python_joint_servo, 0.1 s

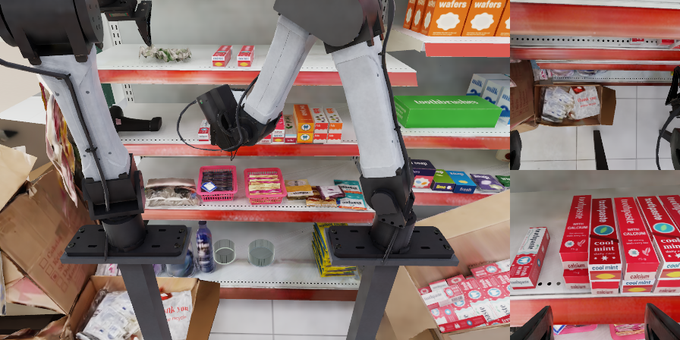R joints 58 113 47 35 52 27, 344 63 77, 95 3 -32, 2 -100 -3, 62. L joints 14 78 99 -85 7 11, 275 277 305, 44 -2 -90, 2 -100 3, 98. Camera -411 -5 414, 85 2 -52, 2 -100 -1
right.servo_j([1.005, 1.969, 0.825, 0.608, 0.901, 0.466])
right.gripper.move(0.062)
left.servo_j([0.237, 1.365, 1.720, -1.482, 0.121, 0.184])
left.gripper.move(0.098)

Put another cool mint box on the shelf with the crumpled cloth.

right.servo_j([0.985, 2.101, 0.822, 0.783, 0.924, 0.390])
right.gripper.move(0.063)
